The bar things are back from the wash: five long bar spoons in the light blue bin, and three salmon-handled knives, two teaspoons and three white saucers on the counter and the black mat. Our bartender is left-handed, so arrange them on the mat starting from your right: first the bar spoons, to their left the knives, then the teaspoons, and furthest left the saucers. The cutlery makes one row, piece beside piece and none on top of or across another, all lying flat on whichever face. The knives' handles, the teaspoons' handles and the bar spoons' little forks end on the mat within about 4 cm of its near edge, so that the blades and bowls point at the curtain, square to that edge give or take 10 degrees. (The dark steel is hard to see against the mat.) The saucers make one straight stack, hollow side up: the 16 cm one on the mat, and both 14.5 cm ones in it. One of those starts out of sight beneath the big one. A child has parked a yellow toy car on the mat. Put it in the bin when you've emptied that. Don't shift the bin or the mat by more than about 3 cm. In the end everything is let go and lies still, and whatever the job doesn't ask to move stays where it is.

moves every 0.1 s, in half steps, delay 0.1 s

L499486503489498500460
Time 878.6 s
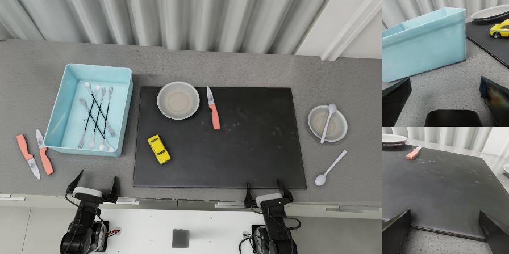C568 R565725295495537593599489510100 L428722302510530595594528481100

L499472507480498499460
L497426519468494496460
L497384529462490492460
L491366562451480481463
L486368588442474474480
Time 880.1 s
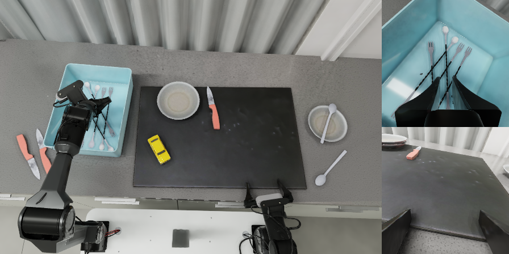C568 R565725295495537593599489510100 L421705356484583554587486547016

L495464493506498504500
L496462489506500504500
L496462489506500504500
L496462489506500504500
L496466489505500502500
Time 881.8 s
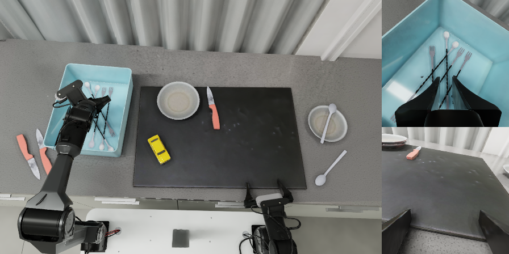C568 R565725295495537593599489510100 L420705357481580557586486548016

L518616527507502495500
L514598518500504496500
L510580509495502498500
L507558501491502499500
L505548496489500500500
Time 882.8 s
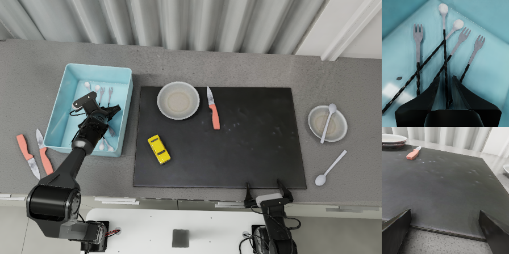C568 R565725295495537593599489510100 L423726361482579558588486546016

L499526492493498499485
L501524491493498499500
L498524490493496499500
L498524490493498499500
L498522490493498499497
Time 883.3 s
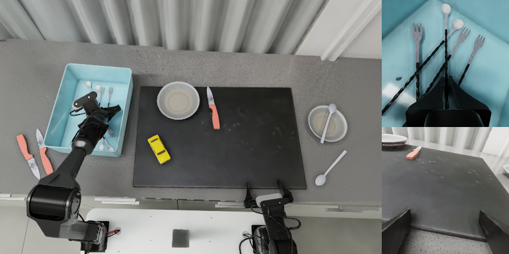C568 R565725295495537593599489510100 L423727361483579558588486545004

L499508492497498499497
L498494494501496497497
L497468497507494495497
L497444499512494493497
L497414499509494496497
L496386500506494500497
L495366504503498503497
L500362504503502501497
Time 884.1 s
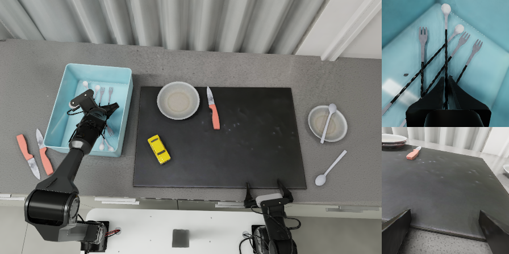C568 R565725295495537593599489510100 L422720360482581556585485550004

L501384504502504499497
L499406503504504499497
L496430501508504499497
L495444504512502502497
L496452506513500501497
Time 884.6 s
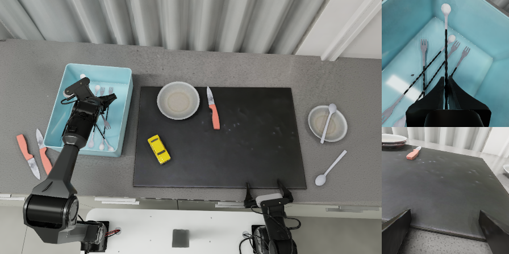C568 R565725295495537593599489510100 L424708360484584551586487549004

L496450506513500501497
L494450507515500500497
L492450507515500500497
L497458508513500501497
L496472506509500501497
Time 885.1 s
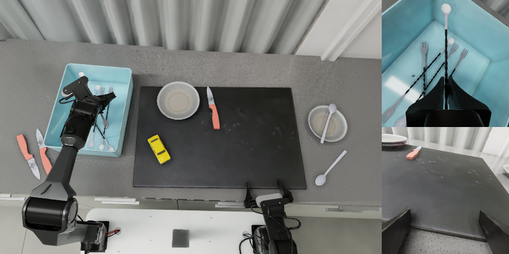C568 R565725295495537593599489510100 L424705360484583554586485549004

L497486503
L499494503
hold
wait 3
L516492498500504500497
L532484494500508500497
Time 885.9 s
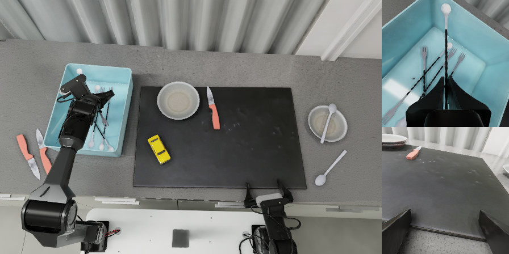C568 R565725295495537593599489510100 L423702360484581556586484548004

L572464480498514501497
L609448467496522500497
L642438456495528498497
L655436451494530496497
L663458445492530497497
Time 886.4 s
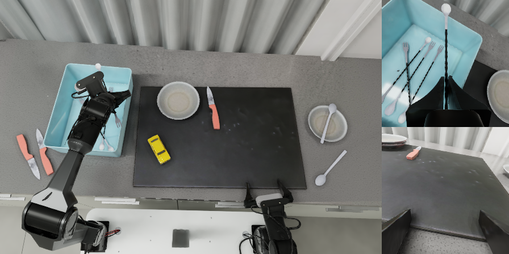C568 R565725295495537593599489510100 L442692357492581558592483536004

L667480443490530497497
L670520446489528500497
L669546449488526503497
L667564450490522502497
L667566450491520504497
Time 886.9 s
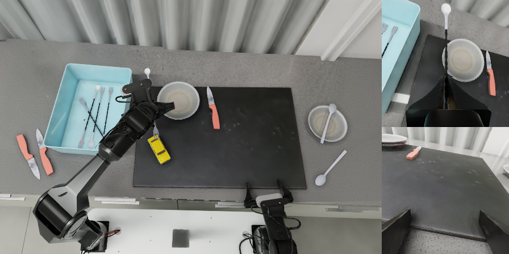C568 R565725295495537593599489510100 L478688346508582556597480515004

L666566451494518500497
L666562451497516499497
L663560449501514497497
L663558449502512495497
L663556449504508490497
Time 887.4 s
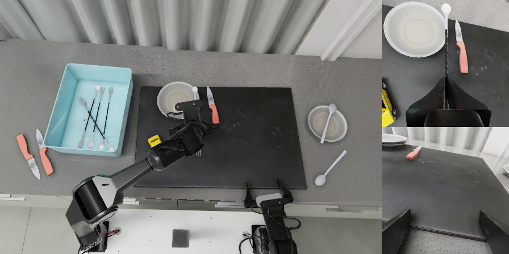C568 R565725295495537593599489510100 L517703335518583553597478502004

L661552450506506487497
L660548448508504482497
L658544449508502477497
L641538454507500475497
L625530458509500475497
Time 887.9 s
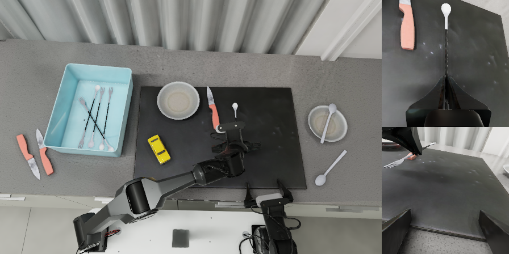C568 R565725295495537593599489510100 L552717326530578554594465498004

L581528470507500484497
L546526479506500493497
L515516490504498500497
L502502495505498502497
L497500493504500505497
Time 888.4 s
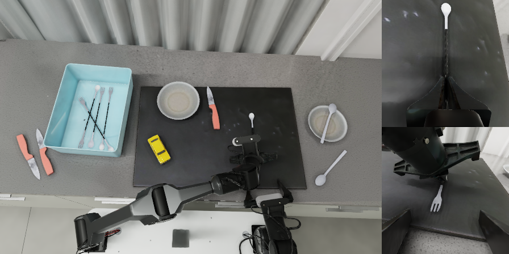C568 R565725295495537593599489510100 L563726323535575556591460498004

L494502491503500507497
L494502491502500506497
L494502491502500506497
L494502490502500506514
L492500490502500506512
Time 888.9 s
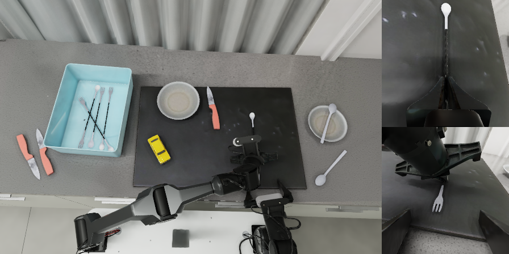C568 R565725295495537593599489510100 L563726323535574557591459498005

L492490490501500504508
L485484491
L486468493501498502500
L489452494501498497500
L481424497501500491500
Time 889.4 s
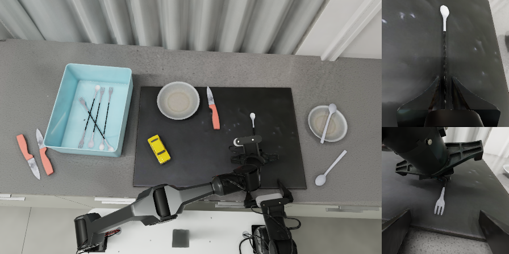C568 R565725295495537593599489510100 L564725323535574557591459497014

L473394498501500487500
L428394508498502501500
L386410518497502514500
L350430524495502526500
L331442529492500529500
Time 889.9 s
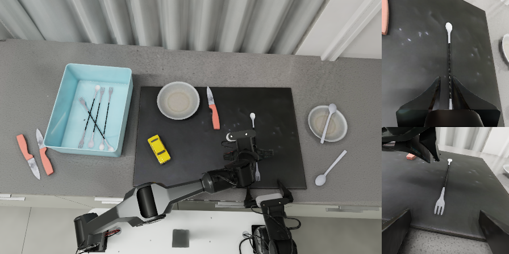C568 R565725295495537593599489510100 L553713323533577555592462497014

L323446526492500527500
L321450522490500523500
L321456521491496521500
L323462520492494518500
L324468519493492514500
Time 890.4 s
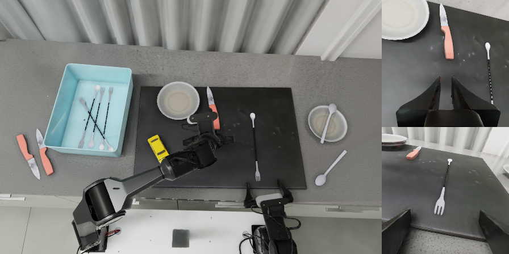C568 R565725295495537593599489510100 L514701330519584550597478501014

L326472518492490512500
L328474518491486510500
L327478516492484507500
L327482516492480507500
L332488516491478506500
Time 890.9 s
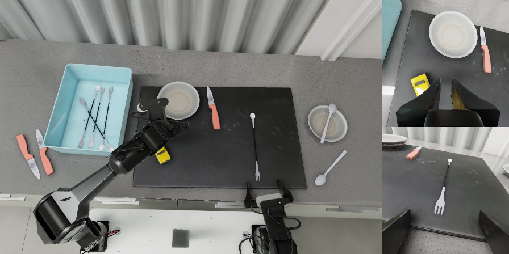C568 R565725295495537593599489510100 L481693335511586550598481511014

L332502516490472506500
L334516515488470507500
L336536516481468506500
L341552517476466505500
L353560516475468502500
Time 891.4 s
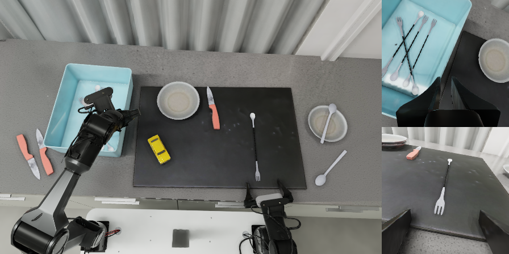C568 R565725295495537593599489510100 L441692340496588547592485536014

L365562513474470500500
L403556511478478498500
L435552509479486496500
L471542503483494496500
L492534501487498494500
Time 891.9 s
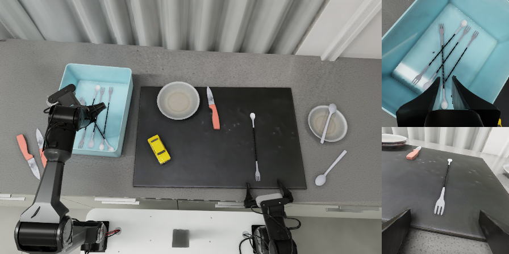C568 R565725295495537593599489510100 L420697342488591539585489551014

L504528500490500496500
L507528501490500496500
L507528501490500496500
L507526501490500496500
L506522500492500497500
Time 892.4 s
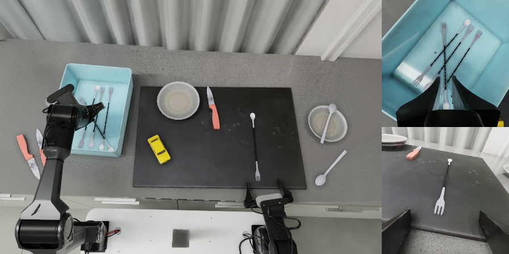C568 R565725295495537593599489510100 L420699343489592536585490552014

L504514499495500498500
L503508497
L501504497
hold
hold
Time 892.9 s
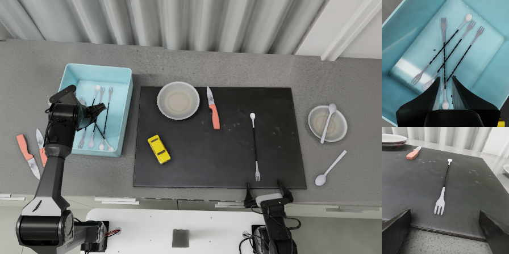C568 R565725295495537593599489510100 L420701343490593534585490552014

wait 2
L501514502497500499500
L503528503493500499500
L505564507488498498500
L507594512487498499500
L510606513484496498500
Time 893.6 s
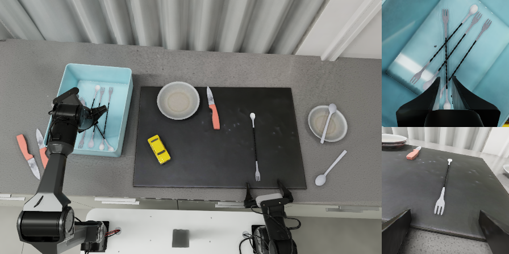C568 R565725295495537593599489510100 L420710342490596527585494553014

L511602511484496498500
L510580504484498498500
L511560500487498499500
L509540496488498498500
L510528494491498499500
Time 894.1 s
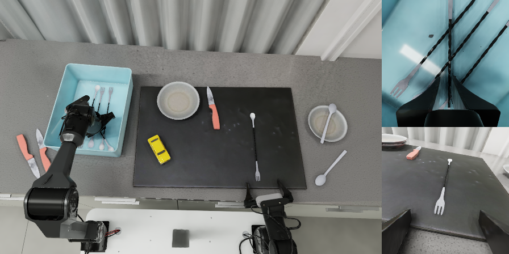C568 R565725295495537593599489510100 L421726343491598516584499555014

L510522492491498499500
L509526490488498498500
L508526488490498497500
L506520489491498499500
L506520489491498499485
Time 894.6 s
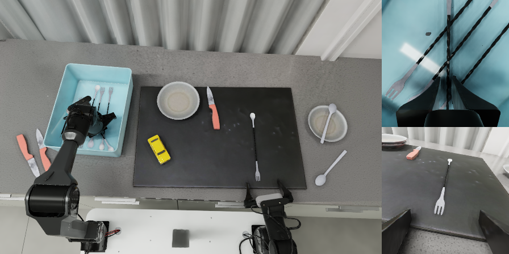C568 R565725295495537593599489510100 L422727343491598515584500555014

L506520489491498499485
L506520487491498499500
L504520488491498499500
L504520488491498499500
L504520488491500499497
L504518488491500499497
L504518488491500499497
L504520488491498499497
L501506491496500500497
L500492494502500499497
L497468499509500501497
L495444504518500501498
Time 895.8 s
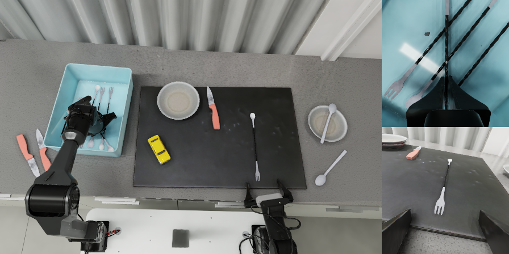C568 R565725295495537593599489510100 L422727343491598515584499555003

L495402504527500502497
L495368504531500503497
L495352504533500502497
L496350501531500503498
L496380500525500503498
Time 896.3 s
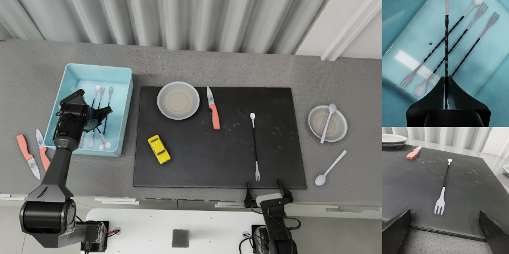C568 R565725295495537593599489510100 L422710344491595529583491555003

L496408500520502503498
L496440500514502503498
L496458501512502504498
L497468503510500503497
L495470504512502502498
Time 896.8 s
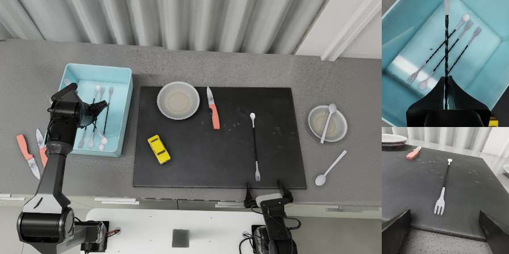C568 R565725295495537593599489510100 L422700344491594534583488554003

L497470503512502502498
L496470506512502502498
L496474506510500503498
L498482505507500501498
L497492503
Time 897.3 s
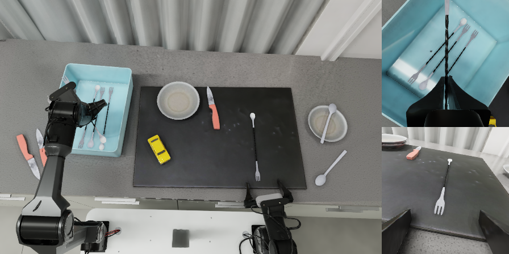C568 R565725295495537593599489510100 L422697344491592537584487553003

L499496503
hold
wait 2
L515492494503508501498
L528484489505518502498
L569468472511542506498
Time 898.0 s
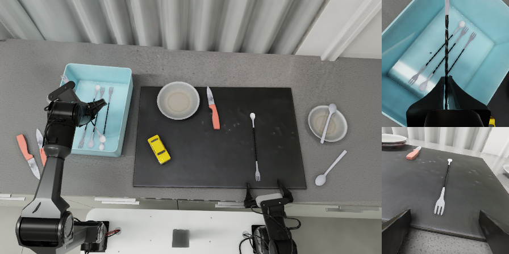C568 R565725295495537593599489510100 L422695344491591539585486551003

L603458456514562507498
L638470442511584511498
L654488433507598512498
L661528429498602516498
L659556429490602519498
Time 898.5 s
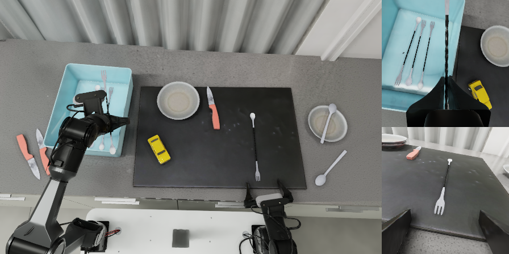C568 R565725295495537593599489510100 L445687334507587548600491502003

L656578433487600520498
L654588433485598521498
L654598433483596522498
L655600429483592522498
L652598428485590521498
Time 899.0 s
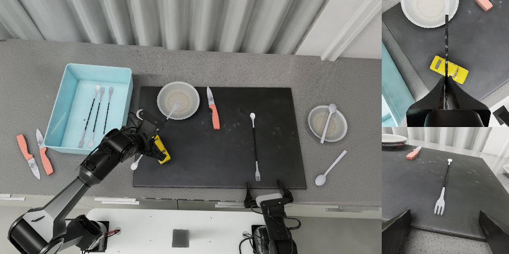C568 R565725295495537593599489510100 L476700320523592531577502437003

L649594427489586520498
L633584434489574515498
L617576438489562511498
L577570452487540512498
L545566462486524512498
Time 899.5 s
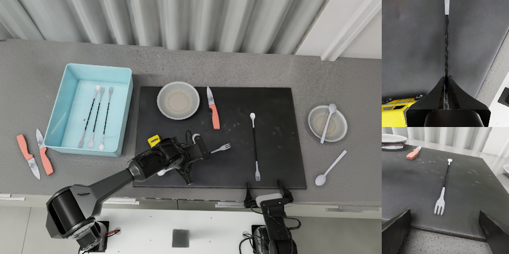C568 R565725295495537593599489510100 L505720308522597512529505405003

L519552473487510510498
L510540477488504507498
L506526478489502504498
L503520475489500504498
L501514476489500504498
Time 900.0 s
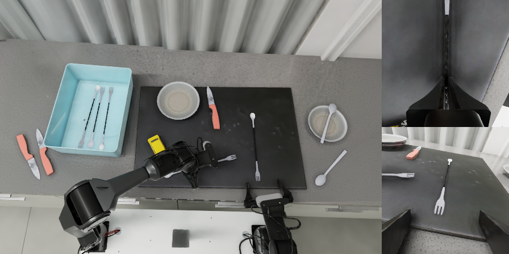C568 R565725295495537593599489510100 L507727307517598508525503403003

L502510478491500504498
L502510478491500504514
L499510477491500504513
L497510477491500504508
L497510475491500504500
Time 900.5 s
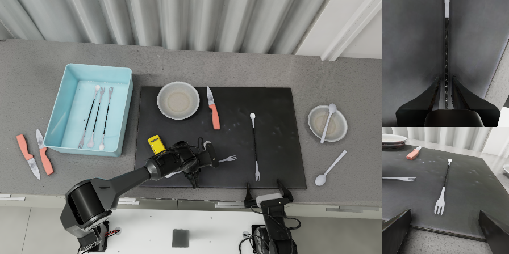C568 R565725295495537593599489510100 L508727307517598508525503403015

L497510477491500504500
L496508480491500504500
R490488502487492494460 L494502485494500502500
R482476503472484490460 L496494489497500499500
R451440507460458471460 L494476496502500495500
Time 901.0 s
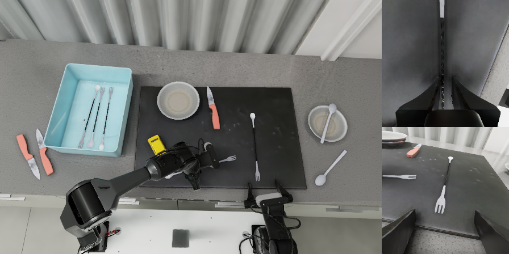C568 R565726295493542591599489512077 L508727305518598505525501403015

R428410514455436458460 L494460500507500491500
R402406518458412444470 L473434507510494487500
R387416520462396438486 L453414517514488481500
R376438518469384439500 L404414524513472484500
R369454516474378441500 L362422528510458487500
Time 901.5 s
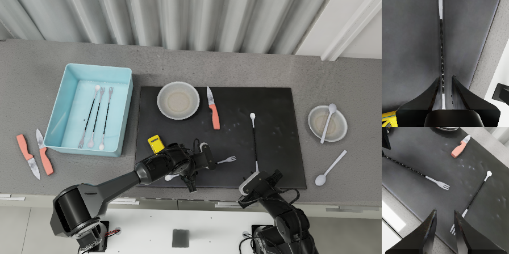C568 R545708298470575558563470571025 L502717304524597509529502404015

R368466514483378447500 L339432528508446488500
R368472510489382452500 L330436528510440487500
R398478503493408466500 L330438528515432483500
R427484495495432478500 L330440528517426482500
R464486486496462491500 L328454528519418484500
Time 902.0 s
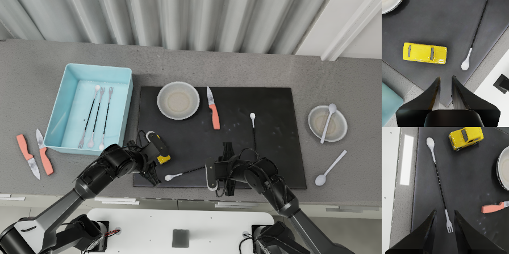C568 R523705303465590528493468594025 L471704307527594523562502421015

R487486484497482497500 L324466530521410487500
R496488480497492499500 L331486529518406491500
R499488481 L337500529515406494500
R501488480 L375508527511426496500
R503488481 L407510527510446498500
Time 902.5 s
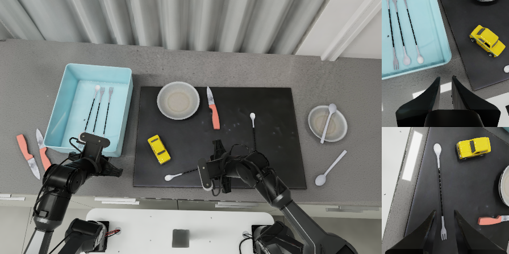C568 R519704304466591523481469593025 L434699309510588545598500478015

R503488486 L448504527509470501500
R502488488 L474500526507484501500
R500492494 L486496525507492501500
R499496496 L488496524507494501500
L486496525508496503500
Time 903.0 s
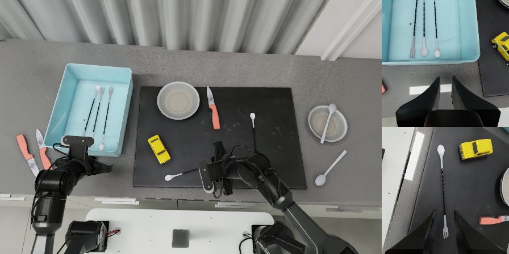C568 R520703302466591522480470593025 L429700309506588547599499488015

L488496524508496503500
L490498519505496502500
L492500512
L494500507
L497502503
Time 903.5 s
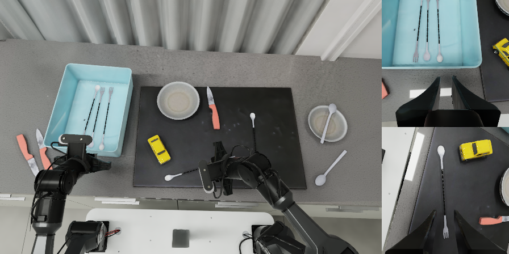C568 R520703302465591522480470593025 L428699311505586551600500490015

hold
hold
hold
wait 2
R495514504495498498500 L495498515496500501509
R490526508491498495500 L493494531492498501509
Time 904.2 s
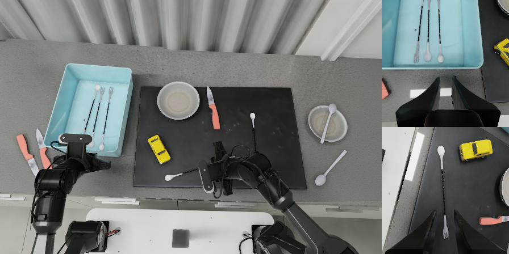C568 R520703302465591522480470593025 L428700312504586550600500491017

R480562519481494486500 L483486571488496503505
R471592529473492481500 L478478601486496502500
R469604530472492479500 L470482629484498502500
R472600526473492481500 L469490642486500502500
R481578516479494485500 L471498637489502500500
